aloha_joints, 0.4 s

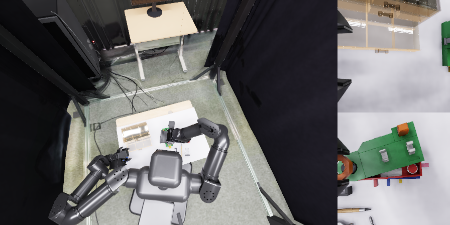R joints -119 -13 133 -129 167 -9 -44, 281 -18 144, 0 0 -100, 0 -100 0, 35. L joints -78 135 -126 -148 9 11 -39, 152 314 105, 29 -45 -84, -93 -35 -13, 70. Camera 66 -6 1294, 38 2 -92, 8 -100 2
[-1.368, 2.364, -2.196, -2.580, 0.160, 0.198, -0.678, 0.67, -2.079, -0.235, 2.328, -2.252, 2.915, -0.150, -0.767, 0.34]

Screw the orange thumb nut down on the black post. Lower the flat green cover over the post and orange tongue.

[-1.353, 2.425, -2.216, -2.508, 0.194, 0.102, -0.688, 0.68, -2.079, -0.235, 2.328, -2.252, 2.915, -0.150, -0.767, 0.00]
